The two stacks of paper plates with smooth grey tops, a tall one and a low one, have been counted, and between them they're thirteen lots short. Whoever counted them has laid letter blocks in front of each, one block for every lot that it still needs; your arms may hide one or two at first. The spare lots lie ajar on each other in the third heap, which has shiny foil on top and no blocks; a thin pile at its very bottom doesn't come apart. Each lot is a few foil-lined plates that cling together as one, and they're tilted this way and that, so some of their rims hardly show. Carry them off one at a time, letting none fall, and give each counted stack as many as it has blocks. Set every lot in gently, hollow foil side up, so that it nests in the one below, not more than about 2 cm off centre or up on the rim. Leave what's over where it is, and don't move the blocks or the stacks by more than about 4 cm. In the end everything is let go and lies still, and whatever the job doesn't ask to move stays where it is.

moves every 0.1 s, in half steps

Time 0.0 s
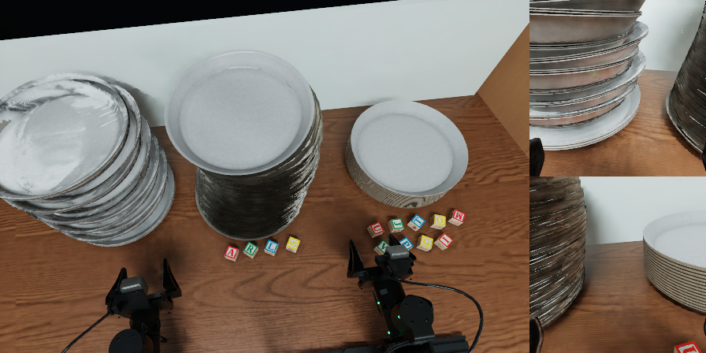C562 R561683305484509598599507516092 L432684290479510597598499521093

L491478505489506513495
L483456510475514527495
L482426514467524539492
L494398517469536547494
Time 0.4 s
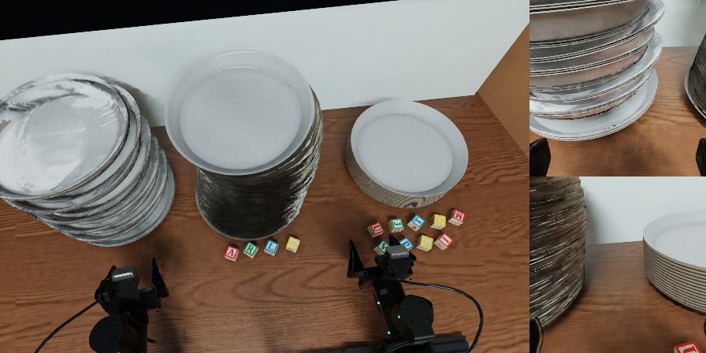C562 R561683305484509598599507516092 L427681291478527594597512520084

L502396520470542551491
L500396522470544555494
L494396521469542557491
L487394523471540557494
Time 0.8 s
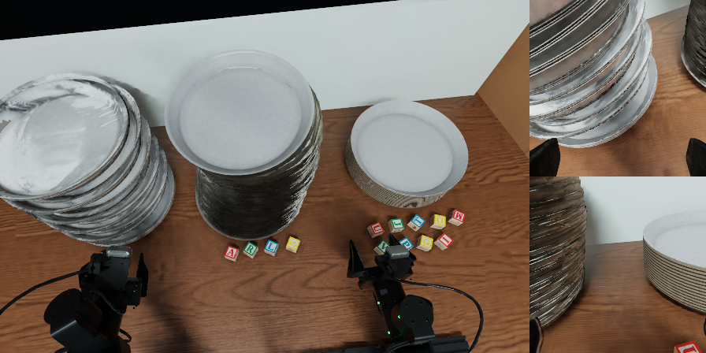C562 R561683305484509598599507516092 L425669293487546588594534497073

L481394522473538557491
L478396520471536557494
L474398519471536559491
L468400519471534561494
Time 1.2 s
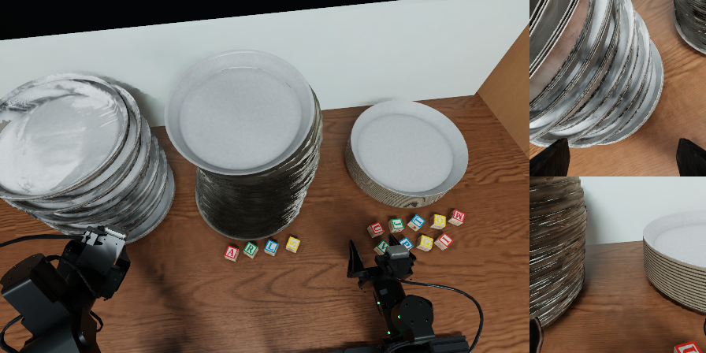C562 R561683305484509598599507516092 L421656295490562578581550471062

L466402518469532561492
L464406518467530561494
L464404520469530561491
L460406518469528561494
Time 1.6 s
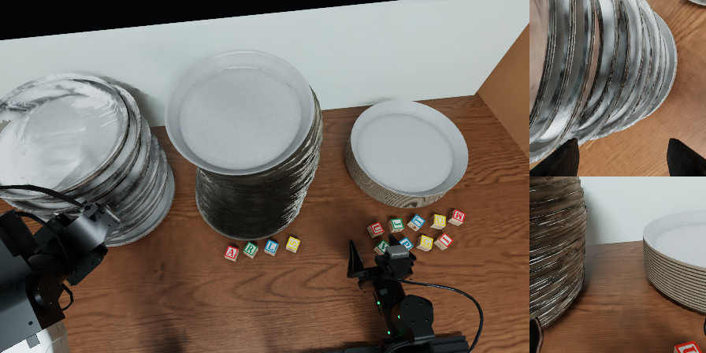C562 R561683305484509598599507516092 L417644298485575565560559446052

L458410519467526559492
L455414521465526558494
L448428532470524555492
L443442540474522553495
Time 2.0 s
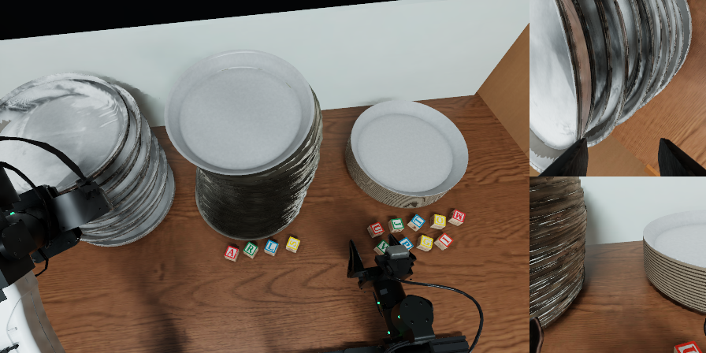C562 R561683305484509598599507516092 L411632303474581552536558427042

L449470539482514538500
L458490536489508523500
L476494517495504511500
L489492507499502506500
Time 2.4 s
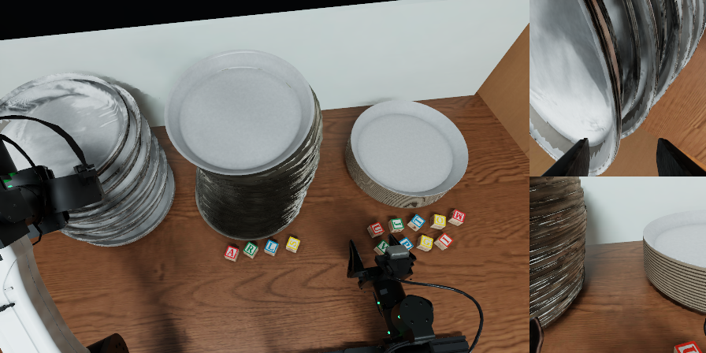C562 R561683305484509598599507516092 L405632308468582547525556421041

L498488502
L498486500
L498486500
L500486500
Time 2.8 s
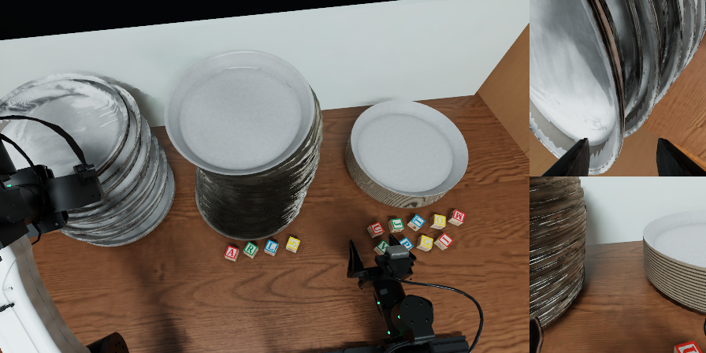C562 R561683305484509598599507516092 L405631308467581548524556421041

L500492500
hold
hold
hold
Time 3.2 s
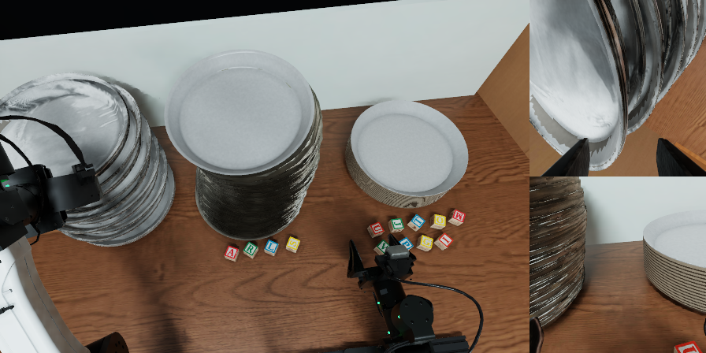C562 R561683305484509598599507516092 L405630308467581549524557421041

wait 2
L495518508500494500500
L490534515500492502500
L484546518500492500500
L487542513
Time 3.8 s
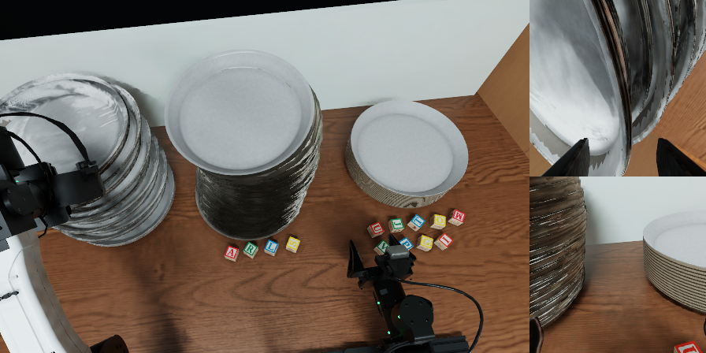C562 R561683305484509598599507516092 L402637312465581546525556421041

L491526507
L494516503
L498508502
L498504498
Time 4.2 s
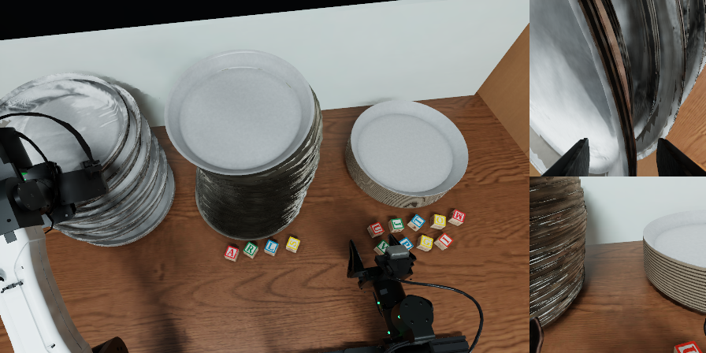C562 R561683305484509598599507516092 L401640315465581546526556421041

L499500494
L501498492
L501496492
L501496492
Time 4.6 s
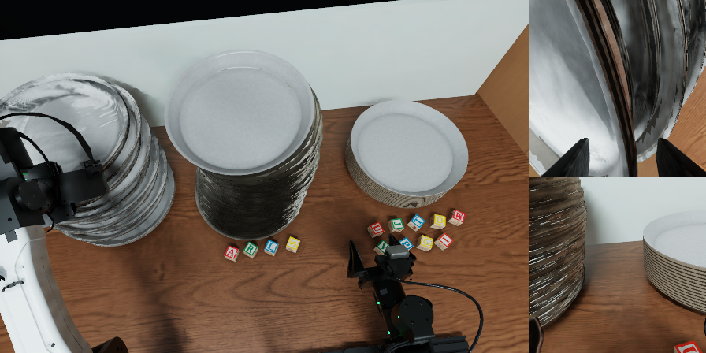C562 R561684305484509598599507516092 L401641315465581546526556421041

L501496492
L501494492
L499494494
hold
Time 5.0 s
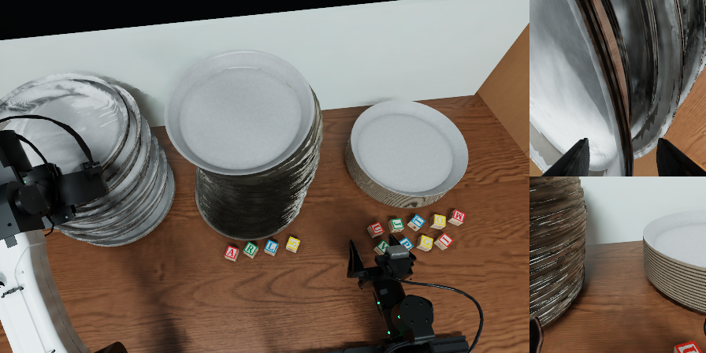C562 R561684305484509598599507516092 L401640314465581547525557422041

hold
hold
hold
L500502500500498500465
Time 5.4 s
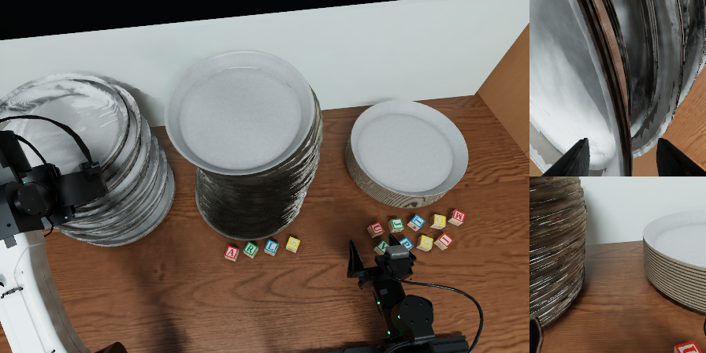C562 R561684305484509598599507516092 L401640314464581547526557422030

L500502500500500500465
L500500500500500500485
hold
hold
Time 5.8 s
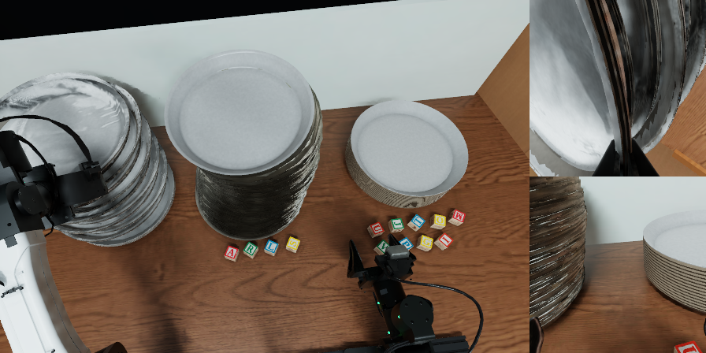C562 R561684305484509598599507516092 L401640314464581547527557422006

hold
L500482502506502503490
L499466506514502504494
L497450508516502502495
L499436510518502502495
L501438512516502500495
L500460520510504497495
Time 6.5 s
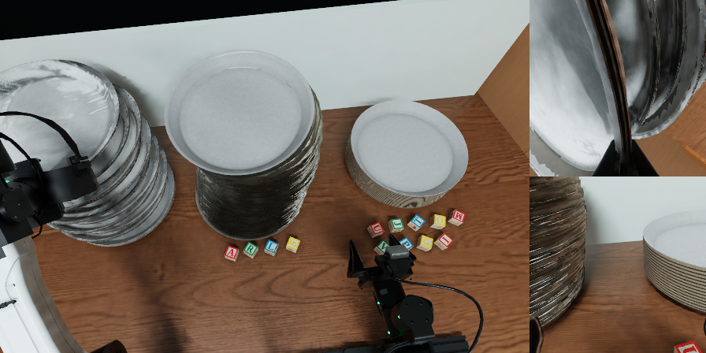C562 R561684305484509598599507516092 L400631313462576553525564427006

L498488522505502494495
L498498520
L500500514
L503496512
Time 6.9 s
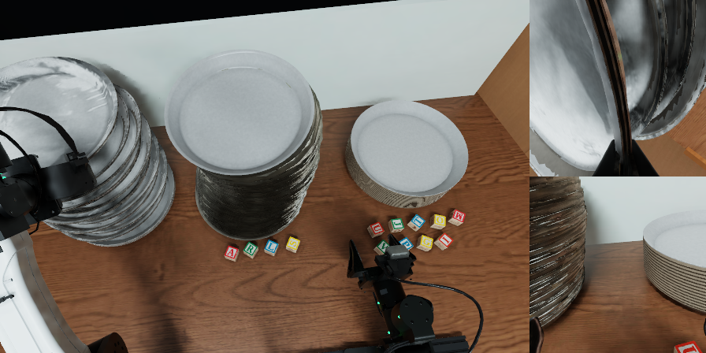C562 R561684305484509598599507516092 L400630315462576553526564427006

L503496512
L501500510
L501502508
L500502504
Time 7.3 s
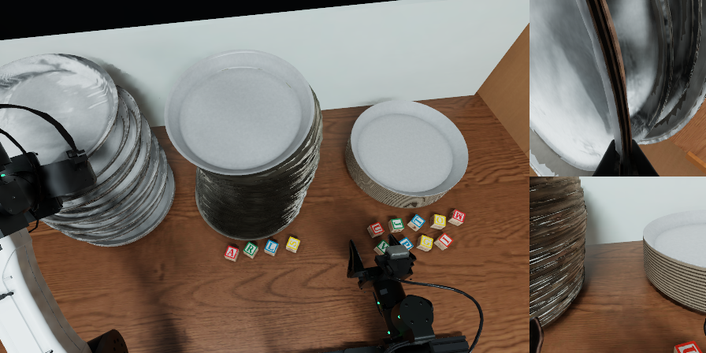C562 R561684305484509598599507516092 L400630316464576554526564428006

hold
hold
hold
L514486502502502502495
L530476503502504500495
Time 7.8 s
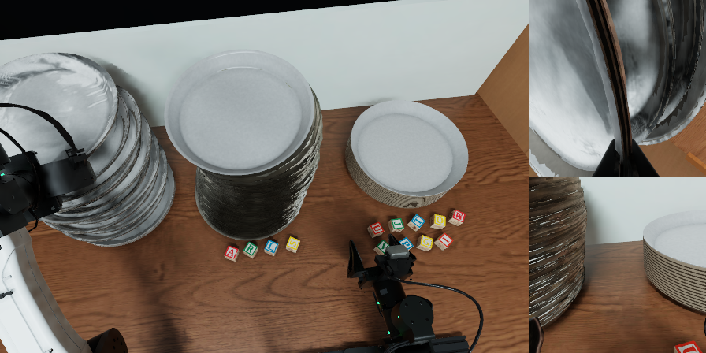C562 R561684305484509598599507516092 L400629316464576555527564428006

L556464504504510500495
L574456508506514499495
L601466511506524501495
L619478515506528501495
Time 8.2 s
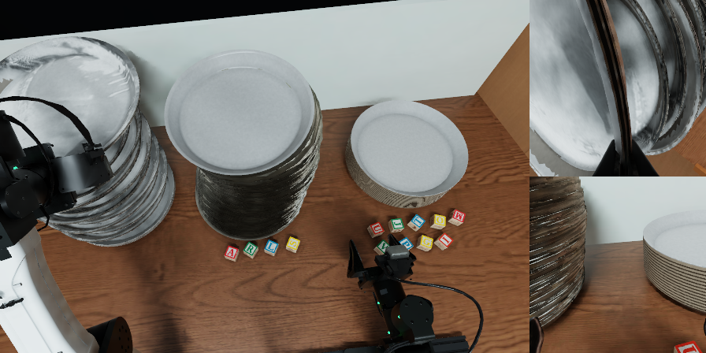C562 R561684305484509598599507516092 L414623318472574560520566428006

L639496516500534500495
L646500506498534500495
L647502502498534502495
L643506502498532504495
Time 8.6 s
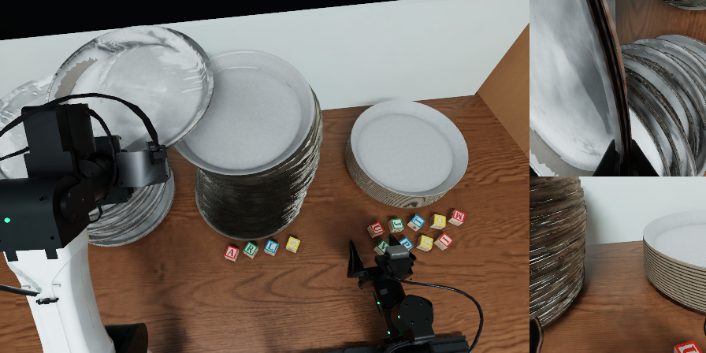C562 R561684305484509598599507516092 L441623322489574566503567425006

L638508507499532506495
L635512513501530506495
L624516524499528508495
L617524531497526508495
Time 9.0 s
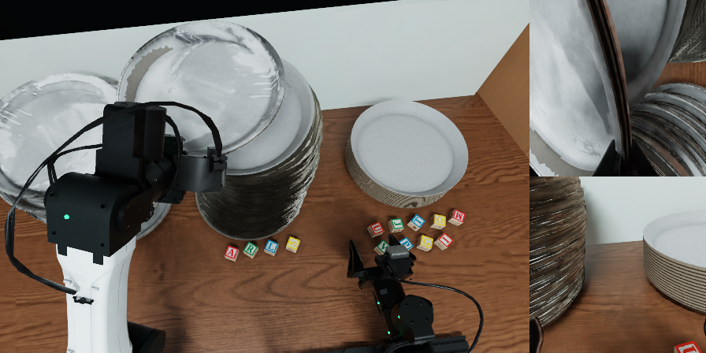C562 R561684305484509598599507516092 L466623325503573568487568428006

L585546530497516508495
L559556517499508508495
L521554496499500508495
L498536480501498506495
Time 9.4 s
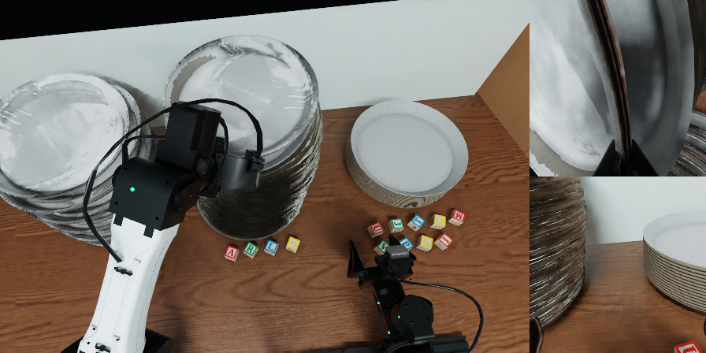C562 R561684305484509598599507516092 L477634330507575565481565427006

L488510479504496504495
L490504483503496506495
L491498487503498506495
L493496487504498504495
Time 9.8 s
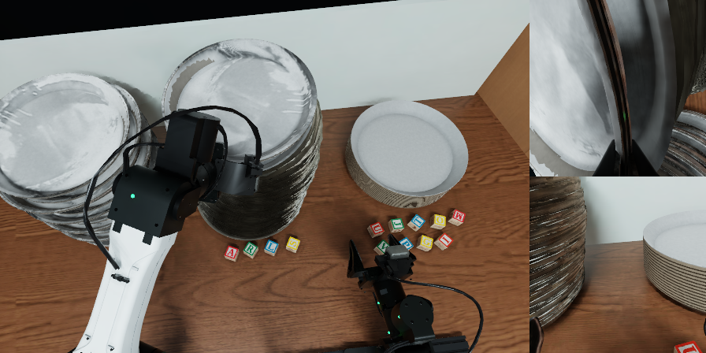C562 R561684305484509598599507516092 L477636329507575565481565427006

L493494487504498504495
L493494487504498504495
L493494489
L497496494
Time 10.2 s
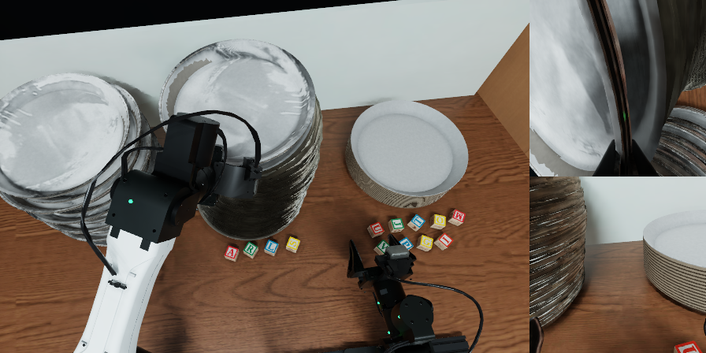C562 R561684305484509598599507516092 L476635328505575566481566427006

hold
hold
hold
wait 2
L504506498
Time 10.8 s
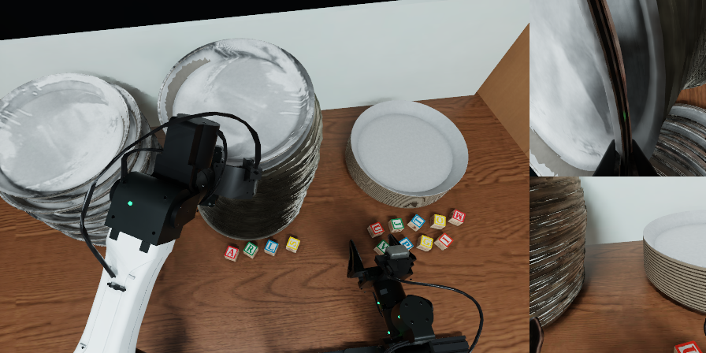C562 R561684305484509598599507516092 L475635327505574567481566428006

L508510497
L506512497
L502510496
L496502498500498500514
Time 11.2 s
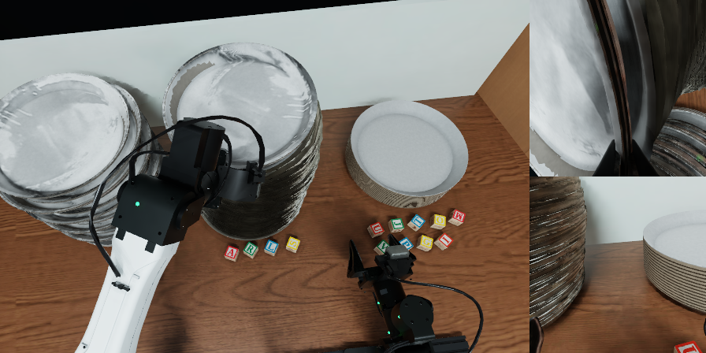C562 R561684305484509598599507516092 L477637327505575566480566427007

L496496496500498500508
L497478492500498500505
L496464485
L493446475
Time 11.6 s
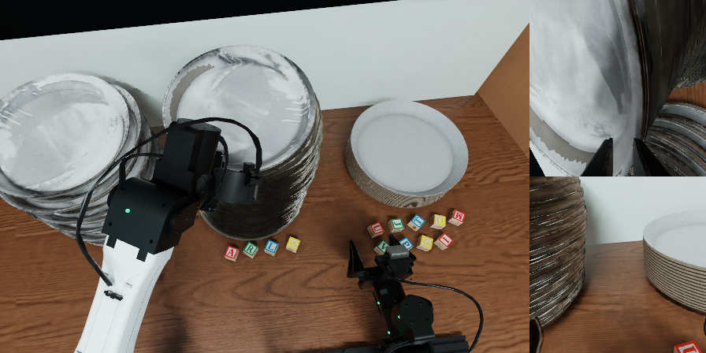C562 R561684305484509598599507516092 L475632324505574567480567428014

L491448473
L459470475498488500500
L426484480498476498500
L386504479496462498500
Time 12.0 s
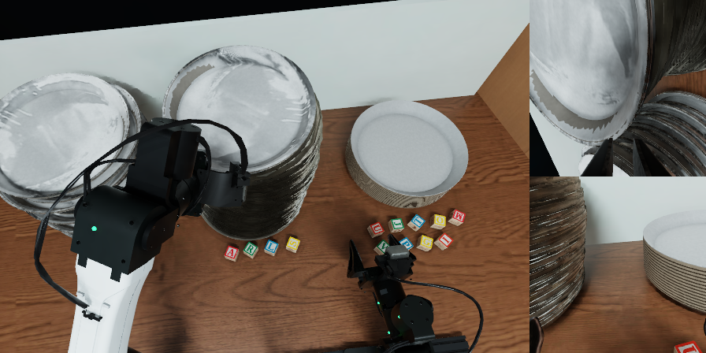C562 R561684305484509598599507516092 L471626320503573569484568429014

L354510472496454498500
L344516472496452496500
L346520477496452496500
L351526479495454493505
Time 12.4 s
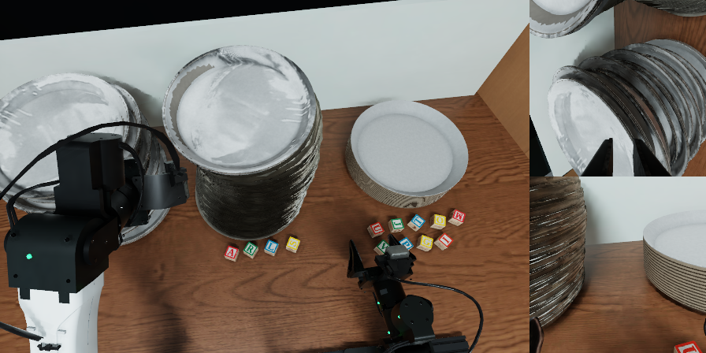C562 R561684305484509598599507516092 L444625315484572568505569428014

L357528482495456493505
L367532487497460492505
L376536490497464492500
L407554506495472491500
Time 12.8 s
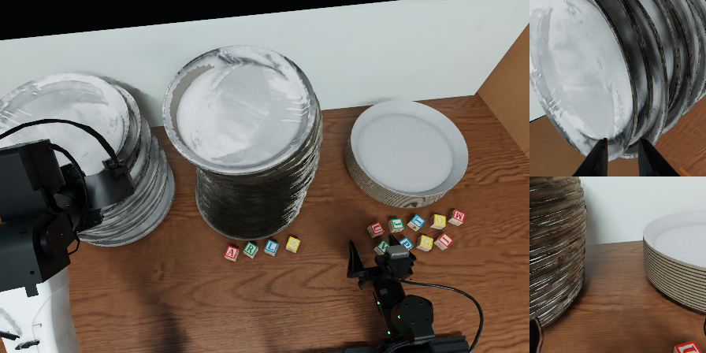C562 R561684305484509598599507516092 L417629312464571561528570435020

L435566519495478491500
L463568524493488491500
L475562521493494491500
L485540512495498493500
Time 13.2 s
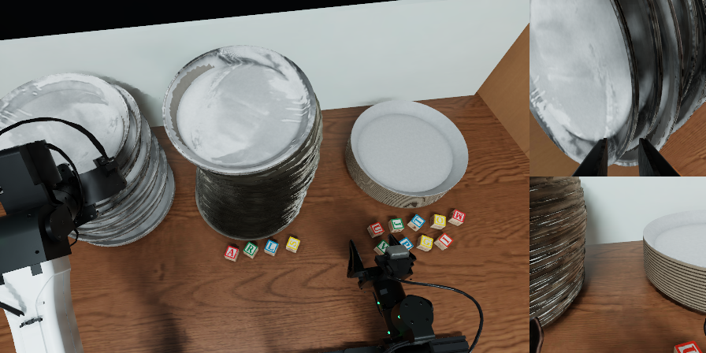C562 R561684305484509598599507516092 L410637315461572558534569436020

L491528505495498493500
L496518504497500494500
L496516504497500494500
L496518502497500494500
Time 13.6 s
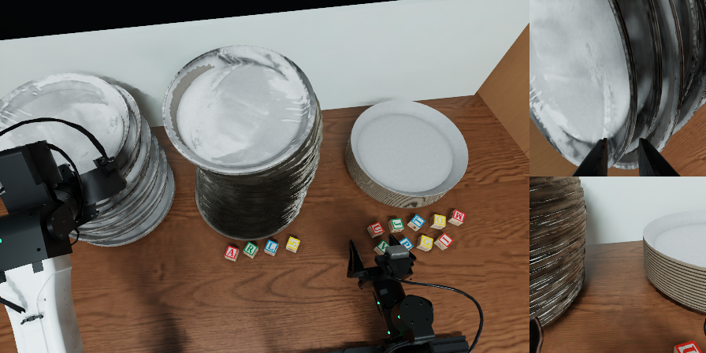C562 R561684305484509598599507516092 L410638316461572558534569437020

L498516502497500494500
L500514502496500496500
L502510504
L500510504
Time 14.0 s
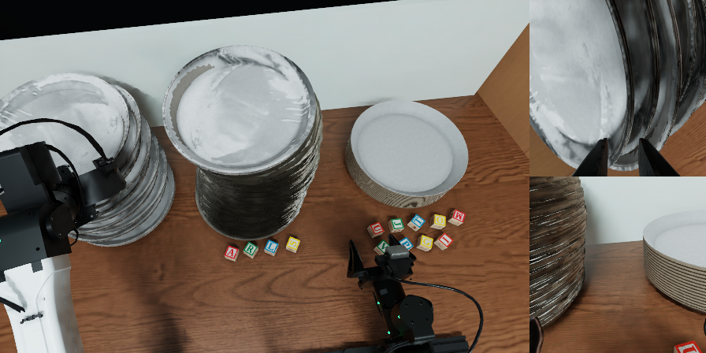C562 R561684305484509598599507516092 L409638315462573557535569436020

L500508502
L498508502
L498508502
L500506502
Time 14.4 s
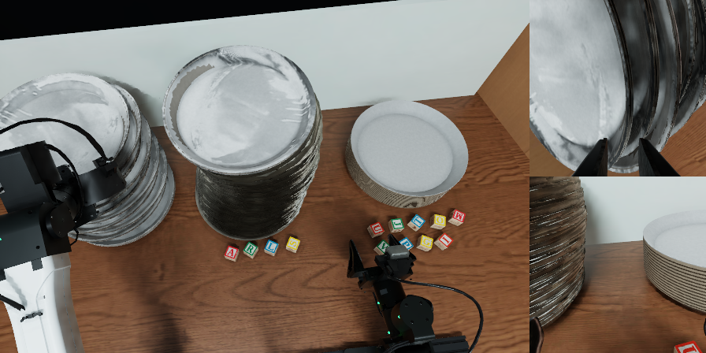C562 R561684305484509598599507516092 L409639316463573557536568436020

L500504500
hold
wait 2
L493516509
L488530519500498500500
